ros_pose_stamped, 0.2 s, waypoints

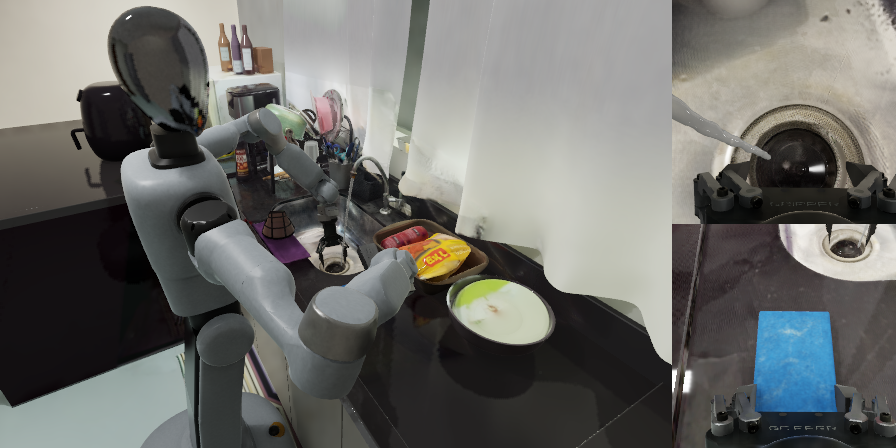R 332 -176 14, 4 59 -81, 100 -7 0, 66. L 504 238 -177, -6 -37 -93, -98 19 -1, 87. Camera -102 -878 758, 41 76 -51, 88 -48 0
right_pose: {position: {x: 0.3321, y: -0.1757, z: 0.0136}, orientation: {x: -0.697, y: -0.647, z: -0.226, w: 0.213}}
right_gripper: {position: 0.0665}
left_pose: {position: {x: 0.5041, y: 0.2377, z: -0.1773}, orientation: {x: 0.625, y: -0.757, z: 0.126, w: 0.144}}
left_gripper: {position: 0.0868}

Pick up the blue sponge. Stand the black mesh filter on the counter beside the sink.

right_pose: {position: {x: 0.3321, y: -0.1758, z: 0.0135}, orientation: {x: -0.697, y: -0.647, z: -0.226, w: 0.212}}
right_gripper: {position: 0.0600}
left_pose: {position: {x: 0.5042, y: 0.2375, z: -0.1772}, orientation: {x: 0.625, y: -0.757, z: 0.126, w: 0.144}}
left_gripper: {position: 0.0938}
